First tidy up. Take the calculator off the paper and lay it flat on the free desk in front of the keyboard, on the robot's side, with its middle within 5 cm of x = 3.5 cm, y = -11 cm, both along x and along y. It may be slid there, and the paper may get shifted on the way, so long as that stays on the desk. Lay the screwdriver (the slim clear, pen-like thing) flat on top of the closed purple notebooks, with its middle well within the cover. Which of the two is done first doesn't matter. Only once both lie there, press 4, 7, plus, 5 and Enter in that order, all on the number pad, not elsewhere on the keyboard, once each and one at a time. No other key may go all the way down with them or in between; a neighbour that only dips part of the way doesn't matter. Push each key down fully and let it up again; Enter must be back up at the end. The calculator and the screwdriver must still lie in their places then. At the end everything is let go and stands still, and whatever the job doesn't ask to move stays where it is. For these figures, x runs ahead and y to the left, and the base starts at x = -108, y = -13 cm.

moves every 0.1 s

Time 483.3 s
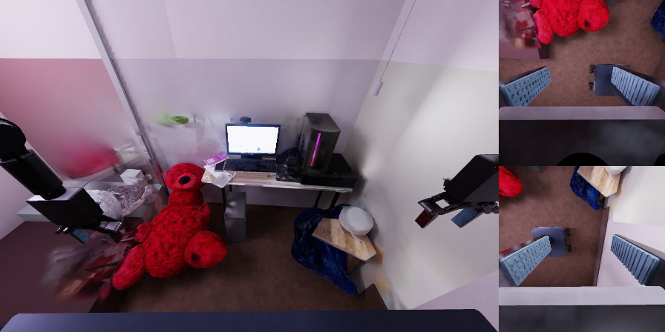C537 R621596313502600501600498501085 L389622314499600502600501502087 E500537

L496503499500497500500 B500500498
R498500499 L494506498500495500500
R498500499 L485512496500489500500
L477518494500484499500
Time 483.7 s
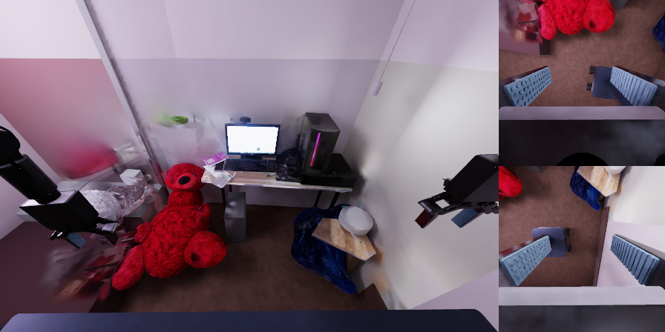C537 R621596313502600501600498501085 L385624313498600502599502512086 E500537

R498500499 L468526492500478499500
R498500499 L461531490499472500500
L458532489499471499500
L457533489500471499500
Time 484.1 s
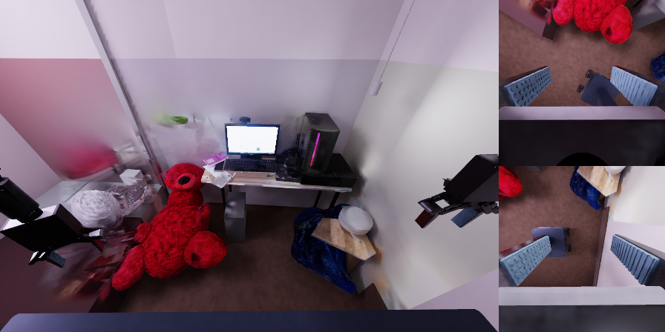C537 R623596311502600501600498501085 L368639309498600501584501554086 E500537

L457534489500470500500
L457534489499470500500
L457533489499471499500
L458532489500472499500
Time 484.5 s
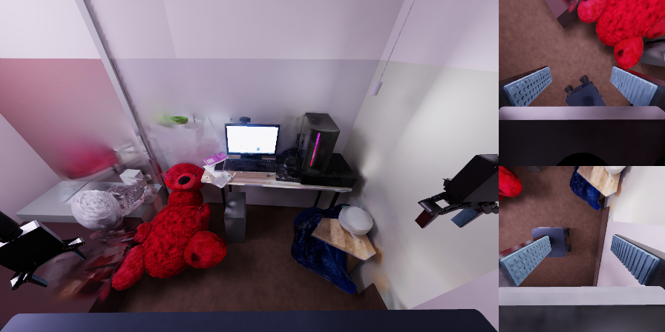C537 R623596311502600501600498501085 L349653304499600500551501586086 E500537

L466527491500476500500
L473522492500481500500
L483514495500488499500
L490508498500493500500
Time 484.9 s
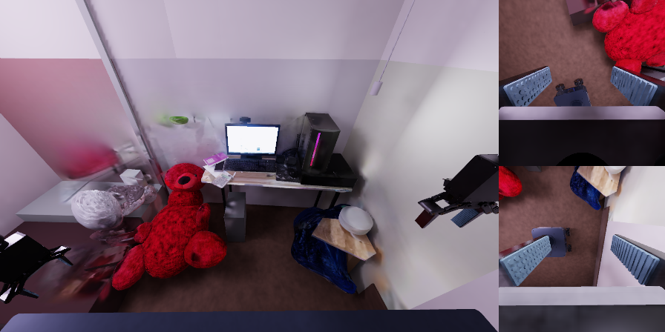C537 R621596313502600501600498501085 L336660302499600500527501596086 E500537

L496504500500497500500
hold
hold
L502501500
L502501501
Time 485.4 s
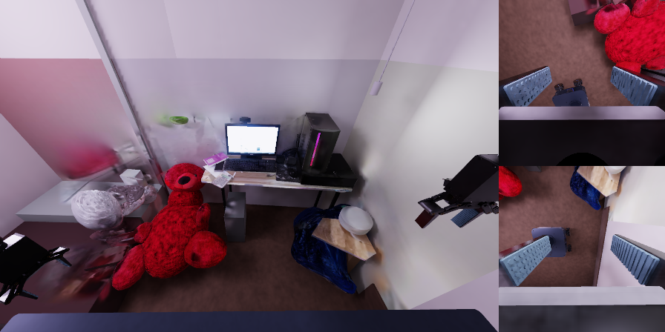C537 R621596313502600501600498501085 L335661301499600500524501597086 E500537

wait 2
B505500497
B510501494
B515501491
B518501490
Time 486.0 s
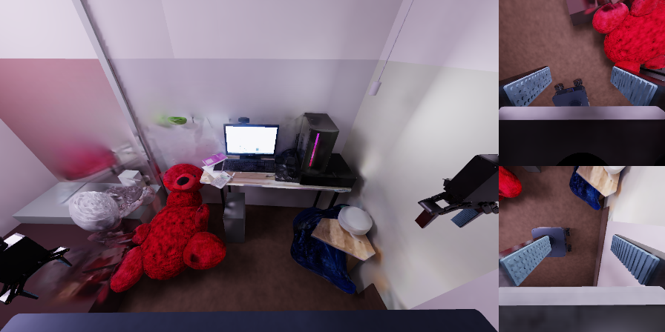C537 R622593309502600501600498500085 L336658302499600500526501597086 E500537

B519502489
B519502489
B519502489
B519502488
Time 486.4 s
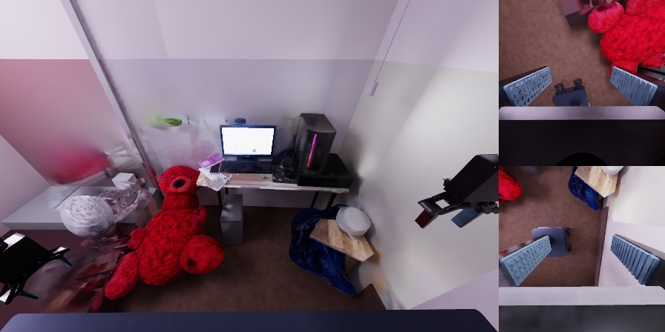C537 R622596312502600501600498501085 L336661303499600500525501597086 E500537

B519502488
B519502488
B519502489
B519502489
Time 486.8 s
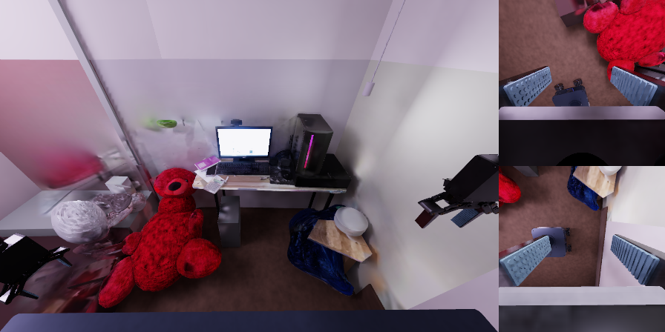C536 R626592312502600501600498501085 L340657303499600500525501597086 E500537

B519503489
B519503489
B519503488
B519502488
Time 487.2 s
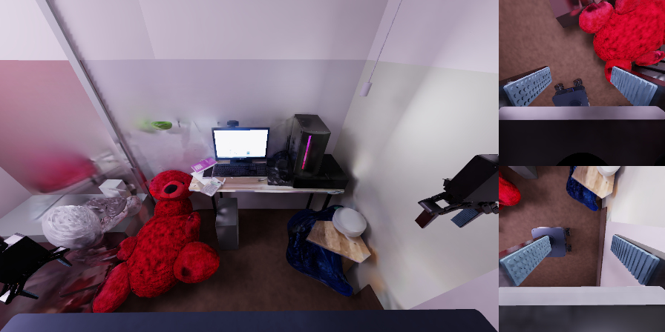C537 R626598315502600501600498502085 L340663302499600500524501597086 E500537

B519502488
B519502488
B519502489
B519502489
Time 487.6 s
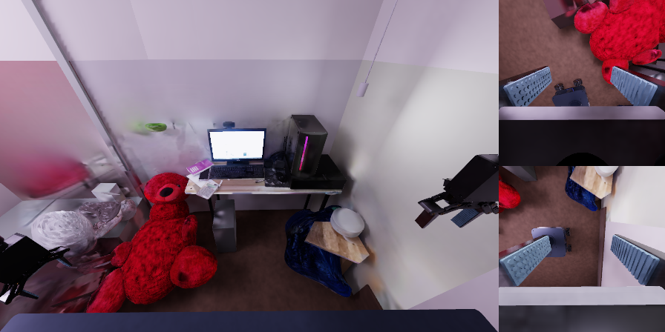C537 R624595312502600501600498500085 L338660304499600500526501597086 E500537

B519502489
B519502489
B520502488
B520501488
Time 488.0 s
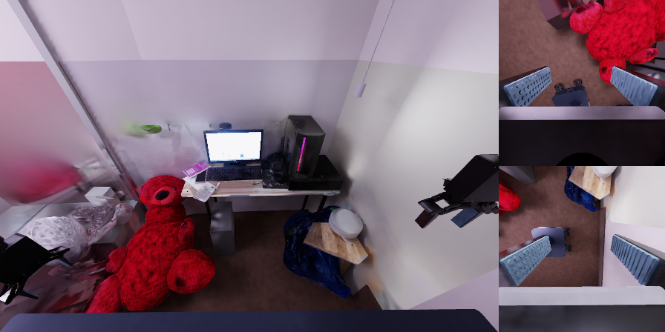C537 R621601313502600501600498502085 L336666301499600500524501597086 E500537

B520501488
B519501488
B519501489
B519500489
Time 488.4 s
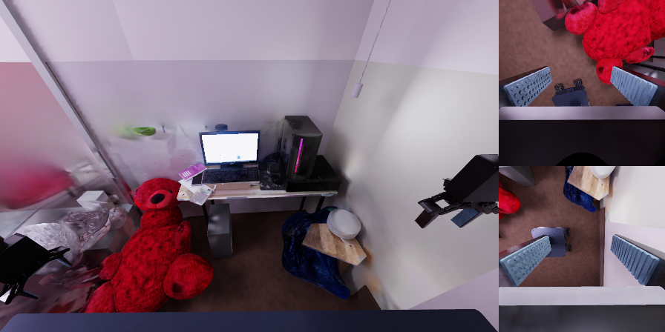C537 R618597306502600501600498501085 L332663297499600500525501597086 E500537

B519500489
B519500489
B519500488
B519501488
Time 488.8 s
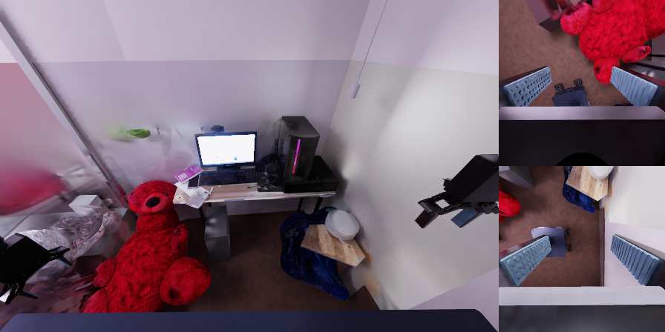C537 R619596308502600501600498500085 L334662300499600500526501597086 E500537

B520501488
B520501489
B520500489
B520500489
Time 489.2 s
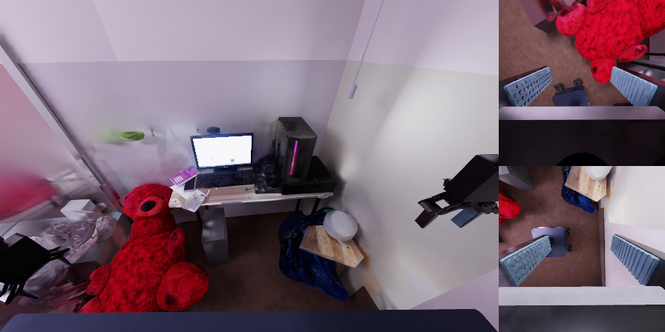C537 R622597312502600501600498501085 L336662302499600500525501597086 E500537

B519500489
B519500488
B519500488
B519500488
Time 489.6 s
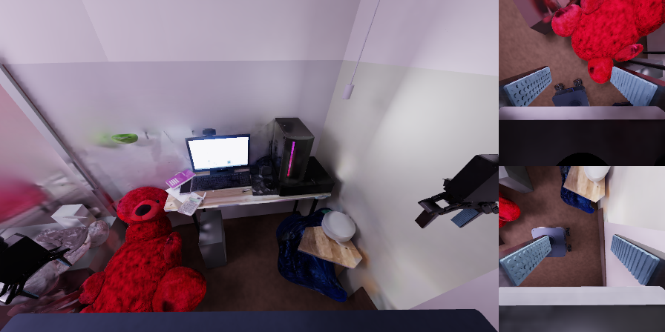C537 R624598308502600501600498501085 L338663298499600500525501597086 E500537

B519500489
B519501489
B519501489
B520501489
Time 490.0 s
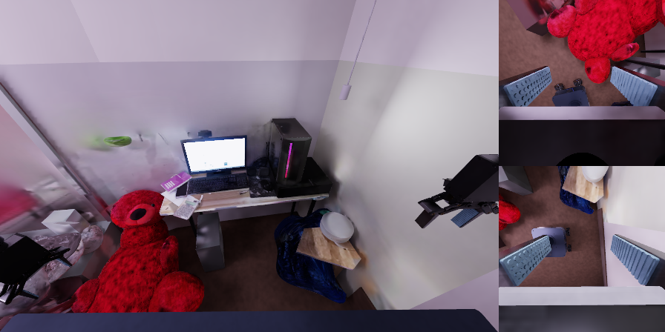C537 R624598311502600501600498500085 L338663304499600500526501597086 E500537

B520500488
B520500488
B520500488
B519500489
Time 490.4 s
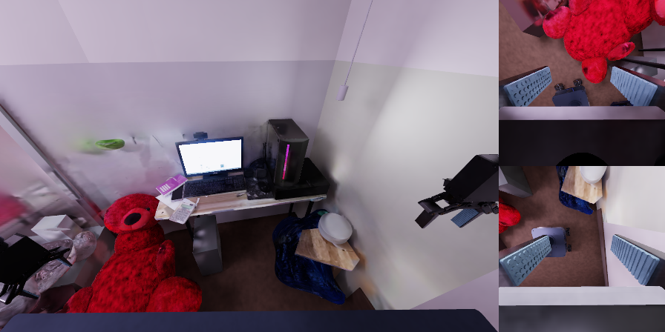C537 R622596313502600501600498502085 L336661302499600500524501597086 E500537

B519501489
B519501489
B519501488
B520500488
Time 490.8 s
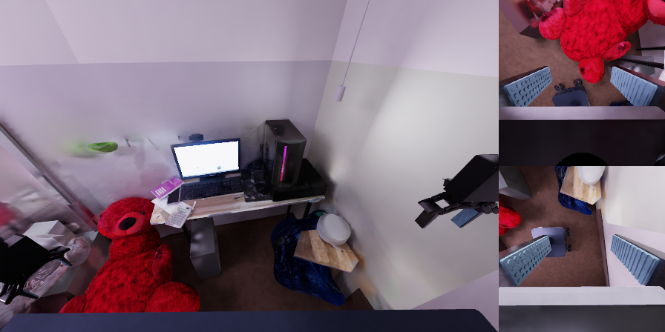C537 R623599312502600501600498501085 L337664302499600500525501597086 E500537

B520500488
B520500489
B519500489
B519501489
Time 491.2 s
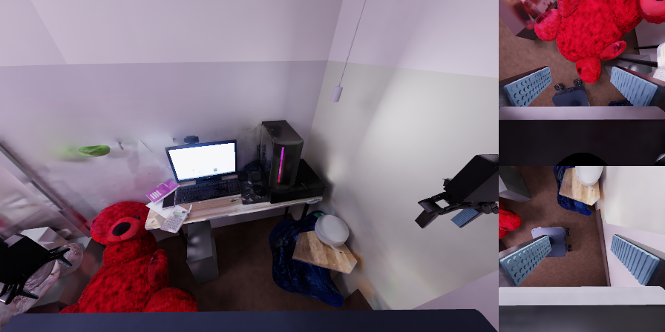C535 R623593314502600501600498501085 L338658302499600500524501597086 E500537

B519501488
B519501488
B520501488
B520500489
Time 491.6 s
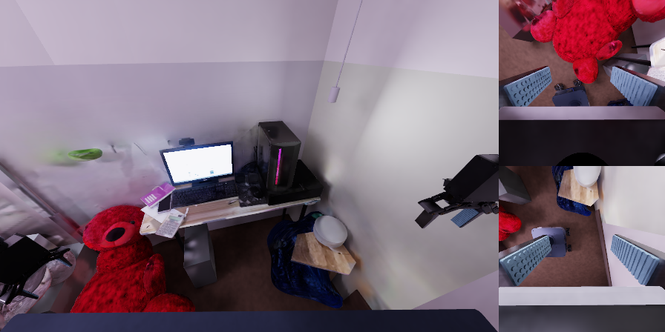C537 R623597312502600501600498501085 L338662302499600500525501597086 E500537

B520500489
B519500489
B519501489
B519501488
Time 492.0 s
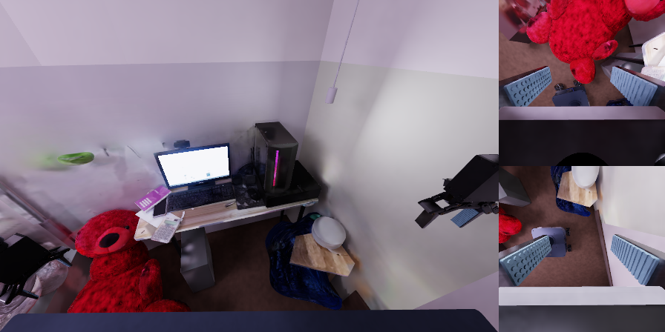C537 R623597310502600501600498500085 L337662302499600500526501597086 E500537

B519501488
B520500488
B520500489
B520500489
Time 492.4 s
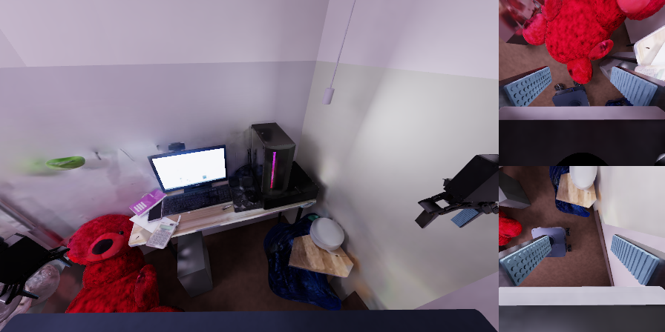C537 R622595312502600501600498501085 L336660301499600500525501597086 E500537

B520501488
B519501488
B519501488
B519501489
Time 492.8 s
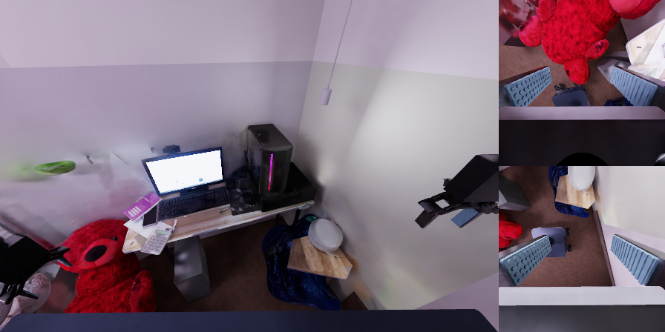C536 R623596311502600501600498500085 L337661303499600500526501597086 E500537

B519501489
B520501489
B520500489
B520500488
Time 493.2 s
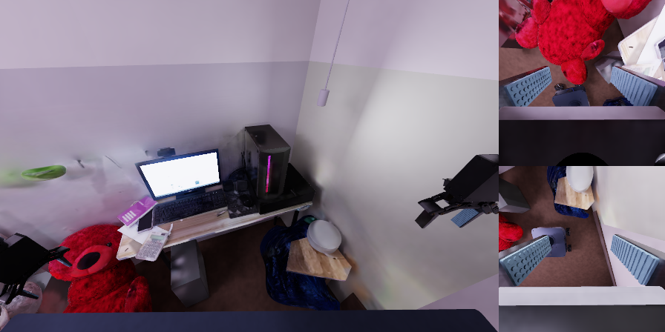C537 R622599309502600501600498500085 L337664301499600500526501597086 E500537

B520500488
B519501488
B519501488
B519501489
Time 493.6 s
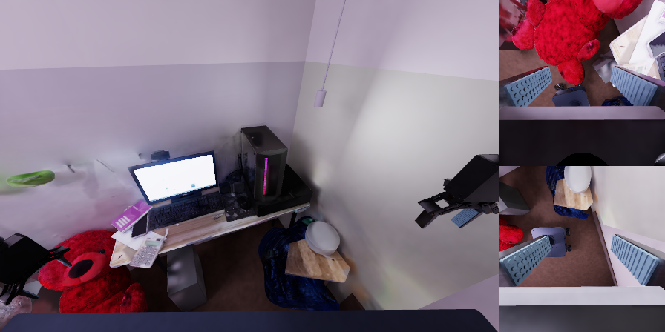C537 R621593306502600501600498500085 L335658299499600500526501597086 E500537

B519501489
B520501489
B520501489
B520501488
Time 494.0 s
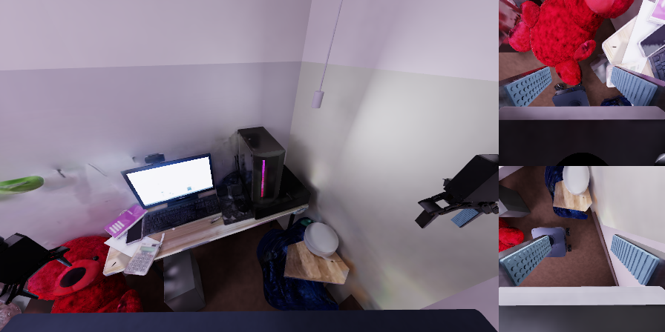C537 R625596313502600501600498500085 L339662305499600500525501597086 E500537

B520500488
B519500488
B519500489
B519501489
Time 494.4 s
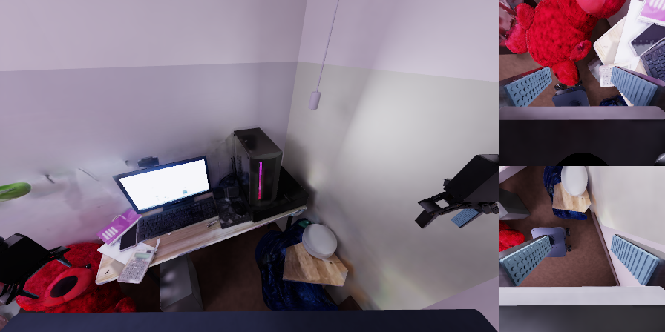C536 R622595314502600501600498501085 L336660304499600500525501597086 E500537

B519501489
B520501489
B520501488
B520501488
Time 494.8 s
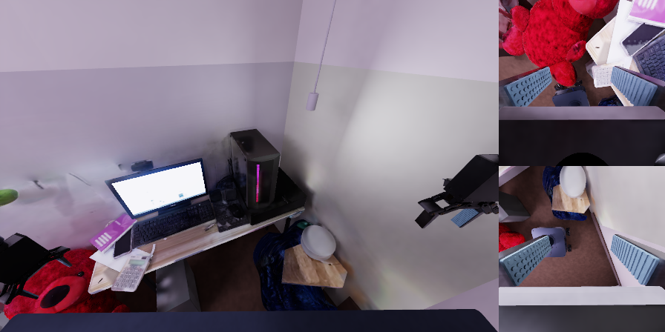C536 R625595311502600501600498501085 L340660301499600500525501597086 E500537

B520501488
B519501488
B519501489
B519501489
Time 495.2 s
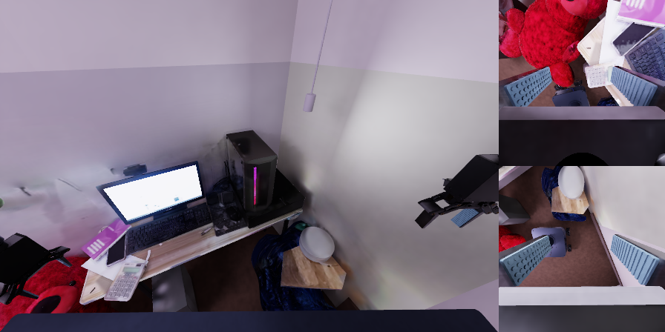C537 R621596313502600501600498501085 L335661303499600500525501597086 E500537

B519501489
B520501489
B520501488
B520501488
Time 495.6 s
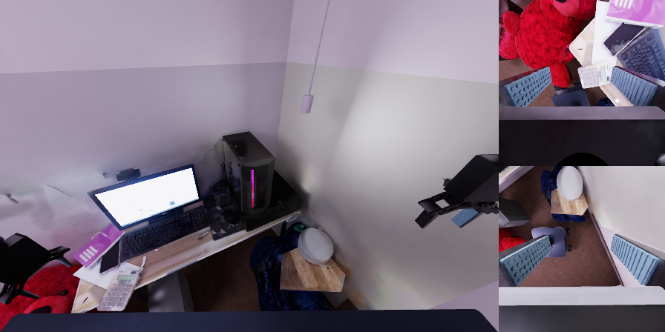C537 R626597312502600501600498500085 L340662303499600500525501597086 E500537

B520501488
B519501489
B519501489
B519501489
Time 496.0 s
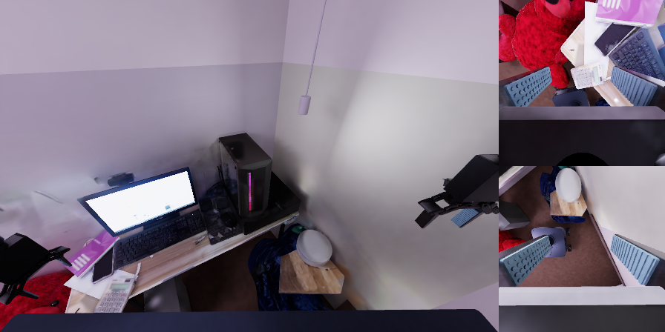C536 R623598312502600501600498500085 L338663305499600500526501597086 E500537

B520501489
B520500488
B520500488
B520501488
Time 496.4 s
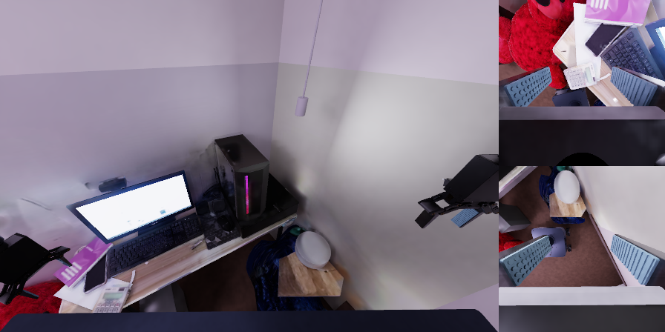C537 R624598311502600501600498501085 L338663302499600500525501597086 E500537

B519501489
B519501489
B514501492
B510500495
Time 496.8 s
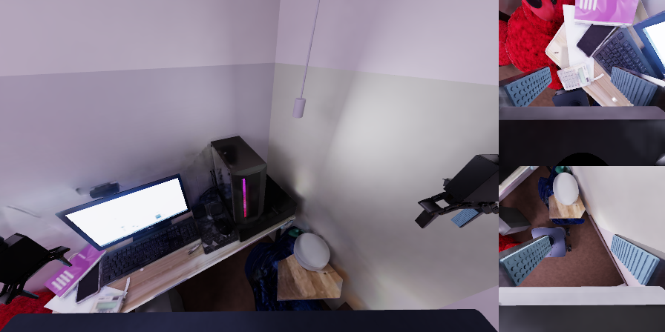C537 R620597310502600501600498500085 L335662302499600500525501597086 E500537

B505500497
hold
hold
E715528
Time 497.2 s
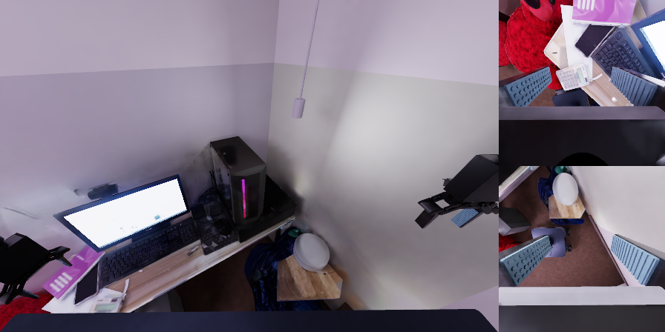C537 R620597310502600501600498501085 L334662301499600500525501597086 E505538

E715528
E668510
E598501
E527500
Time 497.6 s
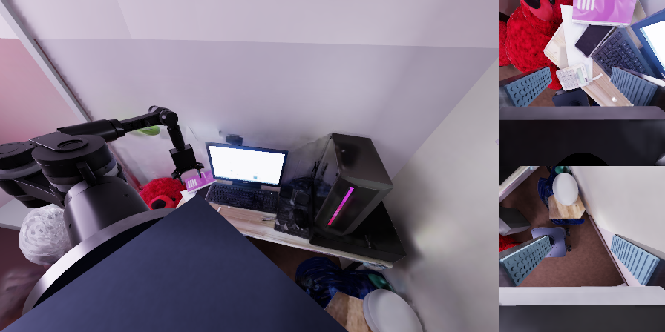C542 R644595209503600499575498434085 L425660394499600501583501555086 E543543

hold
hold
L497505498500499500500
L496510497500498500500
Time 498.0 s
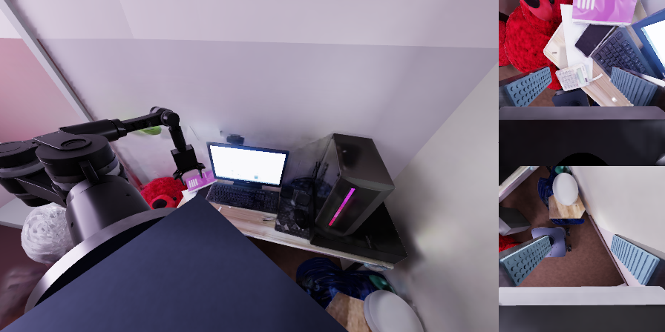C542 R643595208503600499574498433085 L426662394499600501584500555086 E543543

L494523493500496500500
L490534490500494500500
L485545486499491500500
L483554483499490501500
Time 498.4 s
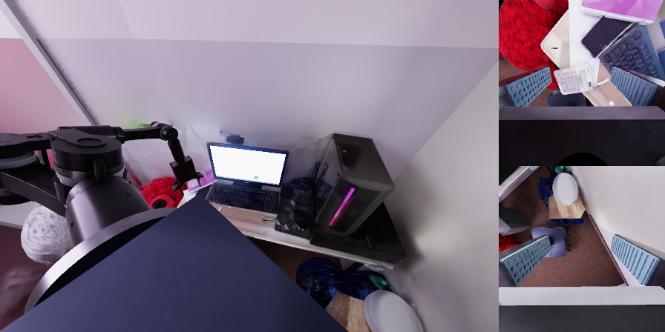C542 R643595208503600499574498433085 L421678389499600500577500564086 E543543

L482557482500490501500
L482557482500490500500
L484548484499491500500
L488539486499493500500
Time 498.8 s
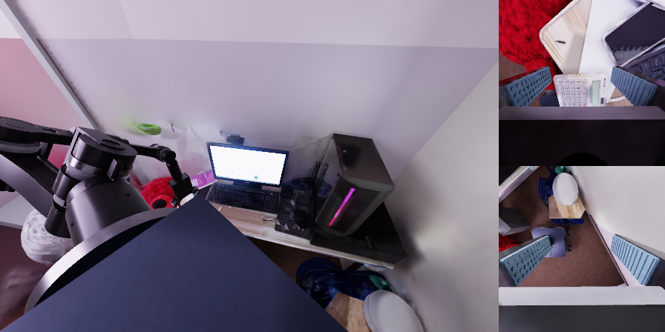C542 R643595208503600499574498433085 L415700383499600500567500574086 E543543

L493526492500496500500
L495516494500497500500
L498507497
hold
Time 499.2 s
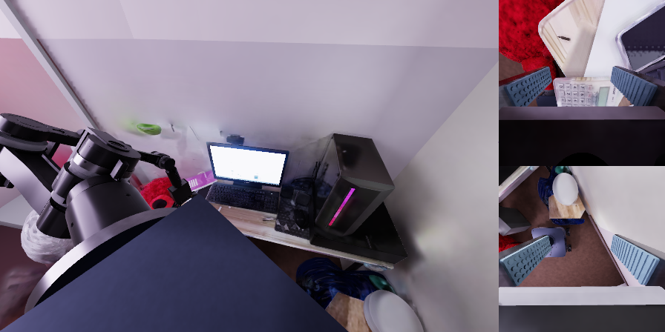C542 R643595208503600499574498433085 L413706381499600500564500576086 E543543

hold
hold
L500505500
L500510500
L500517500500499500500
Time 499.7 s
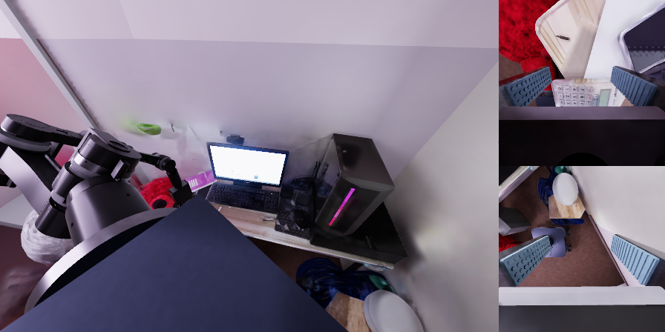C542 R643595208503600499574498433085 L413709381499600500564500577086 E543543

L499523500
L500522499
L502519498
L506511495
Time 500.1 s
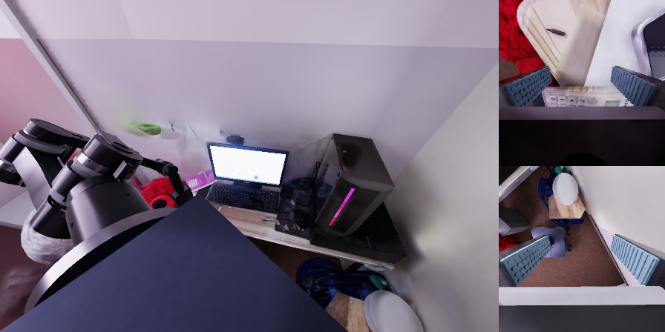C542 R643595208503600499574498433085 L413718381499600500563500577086 E543543

L510503493
L516500493500494501500
L523500493500488500500
L530500493500487500500
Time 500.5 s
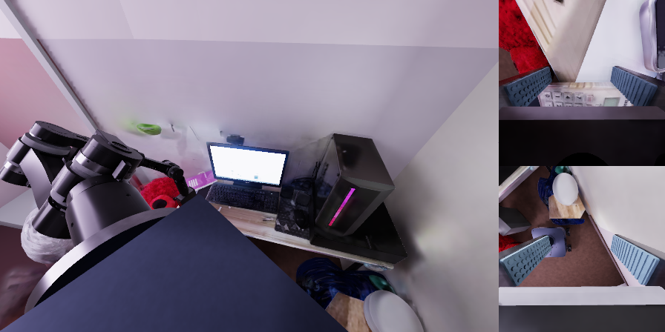C542 R643595208503600499574498433085 L421718378498600500552501585086 E543543

L533500493500486500500
L536500494500489500500
L535500493500490500500
L536500493500491499500
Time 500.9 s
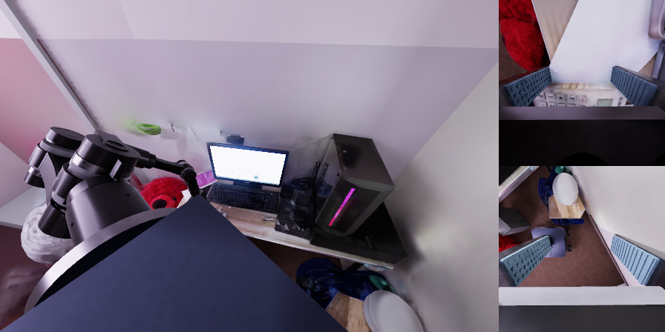C542 R643595208503600499574498433085 L435719376498600500535500594086 E543543

L535500494500492500500
L535500494500493500500
L536500495500494500500
L536500495500495500500
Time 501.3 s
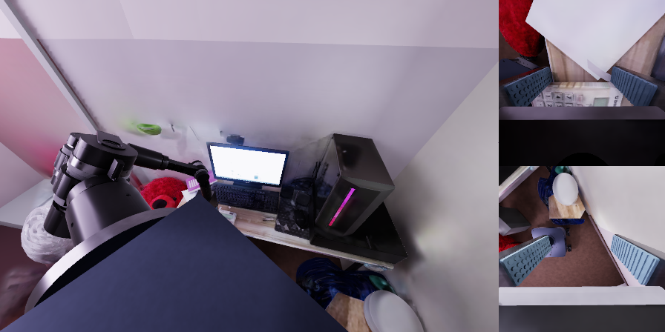C542 R643595208503600499574498433085 L451719373498600500523501597086 E543543

L536500495500497499500
L536500495500498499500
L535500495500498500500
L525500497
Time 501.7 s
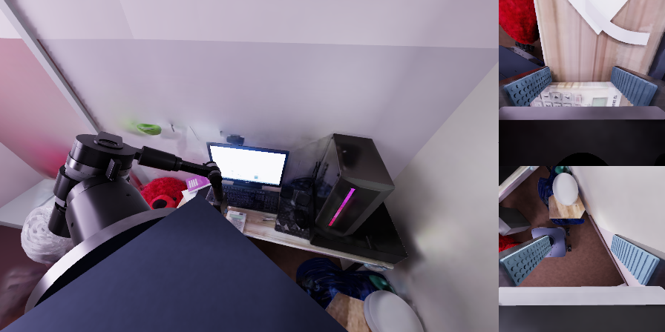C542 R643595208503600499574498433085 L464719372499600500519500598086 E543543

L516500498
L508499499
hold
hold
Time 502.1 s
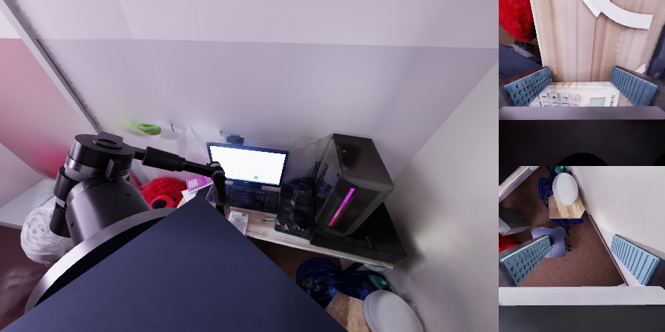C542 R643595208503600499574498433085 L468719372499600500519500598086 E543543

hold
L498495500
L496490501
L495482501
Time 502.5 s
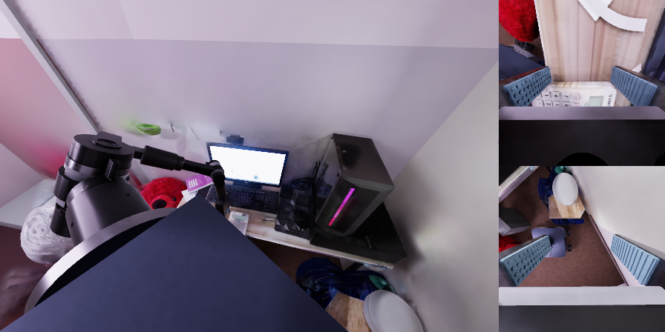C542 R643595208503600499574498433085 L467716372499600500519500598086 E543543

L495475502
L508473500
L521473498
L538480497500499500490
